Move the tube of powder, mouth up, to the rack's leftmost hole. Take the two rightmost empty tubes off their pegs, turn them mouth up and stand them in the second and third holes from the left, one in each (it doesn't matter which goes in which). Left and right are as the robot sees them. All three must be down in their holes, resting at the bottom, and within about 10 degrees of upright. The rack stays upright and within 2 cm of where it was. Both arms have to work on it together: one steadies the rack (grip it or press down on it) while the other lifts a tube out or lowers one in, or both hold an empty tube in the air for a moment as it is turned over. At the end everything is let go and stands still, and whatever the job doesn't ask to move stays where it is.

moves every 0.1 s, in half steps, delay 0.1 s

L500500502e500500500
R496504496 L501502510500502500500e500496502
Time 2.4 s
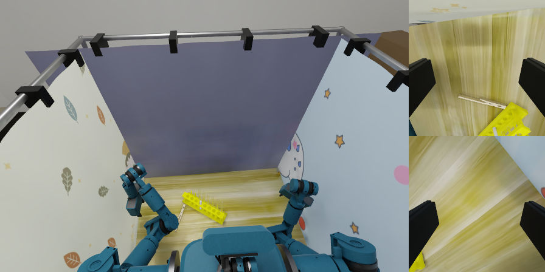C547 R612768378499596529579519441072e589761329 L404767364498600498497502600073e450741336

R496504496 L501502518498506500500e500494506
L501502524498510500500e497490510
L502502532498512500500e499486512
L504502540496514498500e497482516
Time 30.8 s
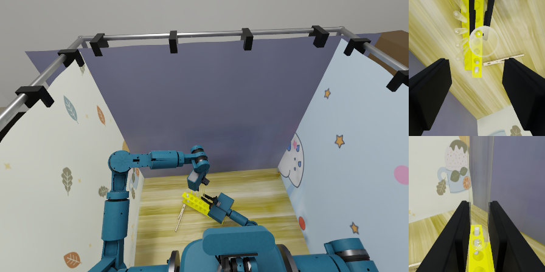C547 R490761381416500555555499584014e593775276 L487737383500600500452500412044e422638354

R492498506e513502525
R494500506
R494502504500498498500
R494500504
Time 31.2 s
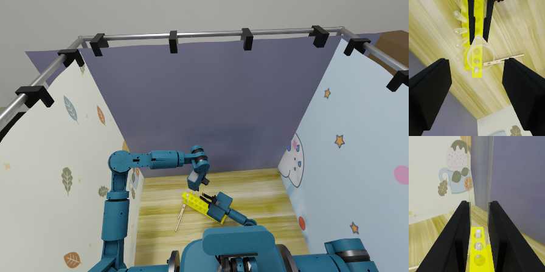C547 R488760382415499553553499585014e595775280 L487737383500600500452500412044e422638354

R494498504e515502521
R496500502500498500500e519502523
R494502500
R498500504
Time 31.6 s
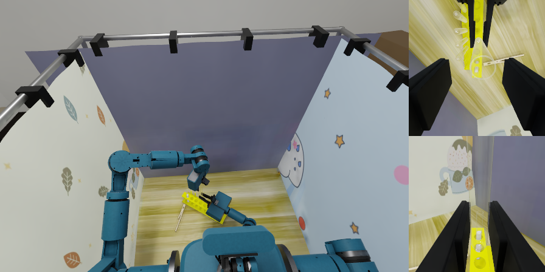C547 R487761382415500552552499585015e597775283 L487737383500600500452500412044e422638354

R496500502500498500500
R496500502
R498500504
R496500502
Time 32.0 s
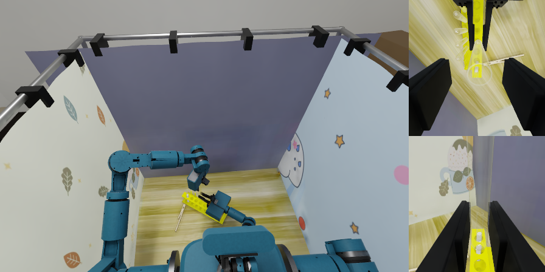C547 R486761383414500551551500586015e597775285 L487737383500600500452500412044e422638354

R496500502500498498500
R496498502e507500514
R496498502
R498502502
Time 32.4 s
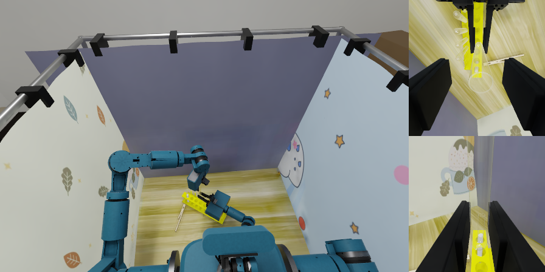C547 R485761383414500550550500586015e597775286 L487737383500600500452500412044e422638354

R498500502
hold
R500500500500498500500
hold
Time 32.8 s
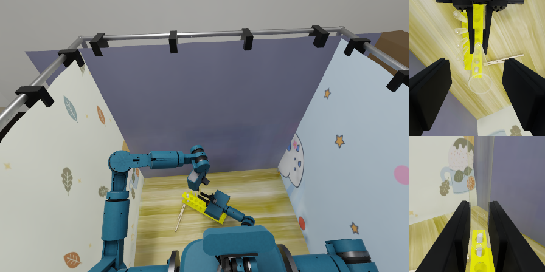C547 R485760383413500550550499587015e598775287 L487737383500600500452500412044e422638354

hold
hold
hold
L502500498500500500482
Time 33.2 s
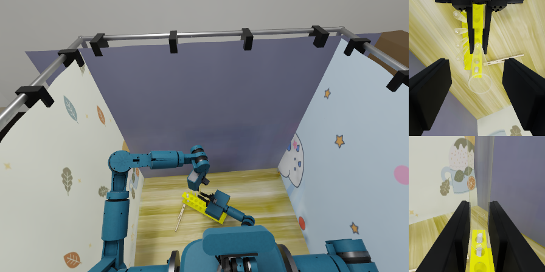C547 R485761383413500550550499587015e598775288 L487737383500600500452500412044e422638354

L502502498500500500482
L500504498500500500492
L502504498
L502504498
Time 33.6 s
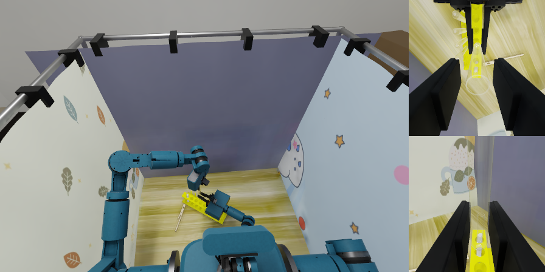C547 R485761383413500550550499587015e598775288 L486737382500600500452500413027e422638354

L502504496
L502504496
L502504498
L502502500500500500483
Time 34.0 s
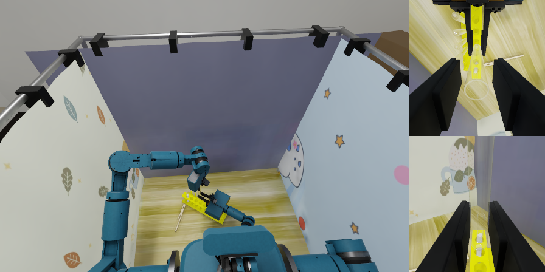C547 R485761383413500550550499587015e598775288 L487738382500600500452500412027e422638354

L500502500500500500483
L500502500500500500493
L500500500500500500495
L500500500500500500495
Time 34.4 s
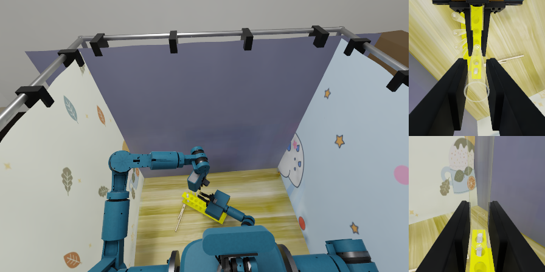C547 R485761383413500550550499587015e598775288 L487738382500600500452500413015e422638354

L500500498500500500495
L500500498500500500505
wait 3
R500500500500500500526
R500500500500500500526
R500500500500500500515
hold
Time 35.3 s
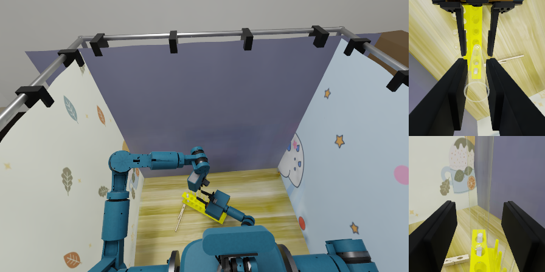C547 R485761383413500550550499587040e598775288 L487738382500600500451500413015e422638354

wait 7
L494512506e504498500
L477544517496502498500e506496498
L452574530494502498500e510496499
L434582545496498498500e510496499
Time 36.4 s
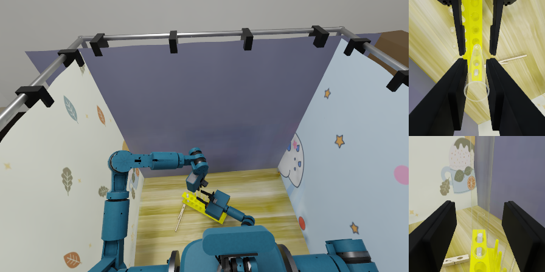C547 R485761383413500550550499587040e598775288 L483748385502600498450499413015e423638354

L427570550500496498500e508496500
L444544537504496498500e502496500
L477514515e500498500
L494502502
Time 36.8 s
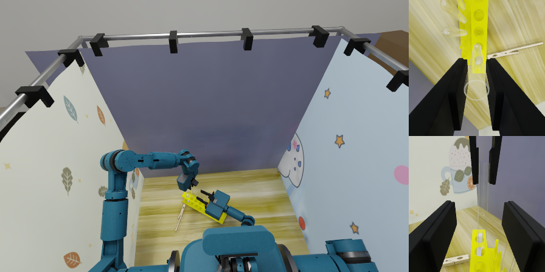C547 R485761383413500550550499587040e598775287 L472758393503600499452500412015e424637354

hold
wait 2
R536506498500510502500e514504465
R623520486500528502500e542508388
R684530467498540500500e560498335
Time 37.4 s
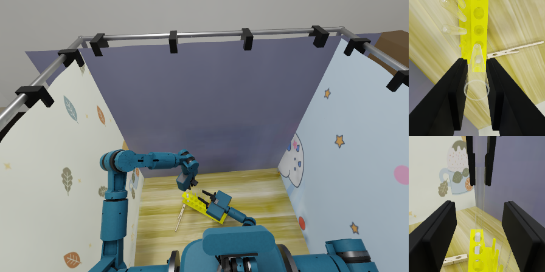C547 R496761382418498557557499582040e601775279 L472758392503600499452500412015e424637354

R656526466498534500500e551488360
R565518479498512498500e521492437
R512508495
hold
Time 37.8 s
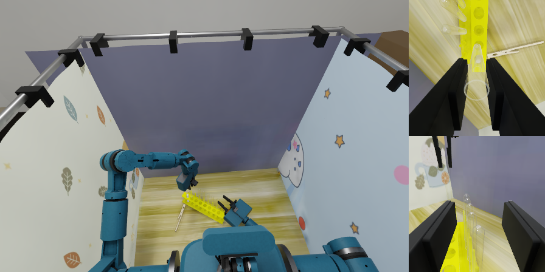C547 R516765378427500569569499573040e609774260 L472758392503600499452501412015e424637354

hold
hold
L498502496
L498504494
L498504496
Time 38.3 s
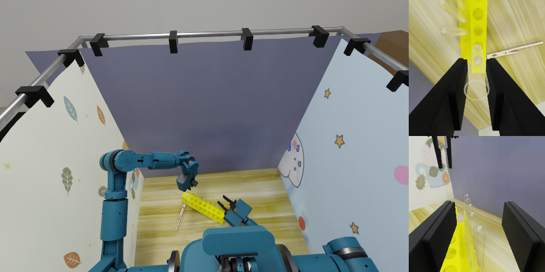C547 R516765378427500569569499573040e609774260 L472758392504600499451501413015e424637354

L496504496
L496502496
L498502496
hold
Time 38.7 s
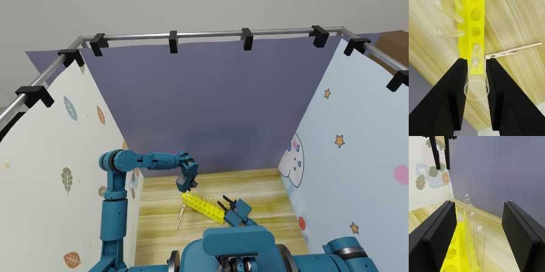C547 R516765378427500569569499573040e609774260 L472758391504600498451501413015e424637354

L500504500
L500504500
L500504500
L500506500
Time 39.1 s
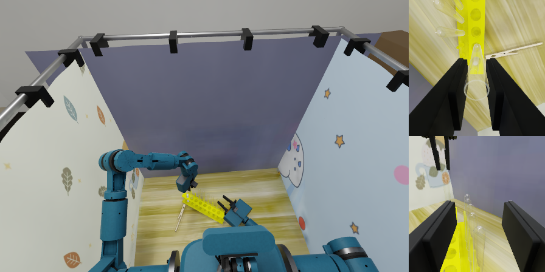C547 R516765378427500569569499573040e609774260 L472759391504600499451501413015e424637354

hold
L498504500
L500504500
L500504500
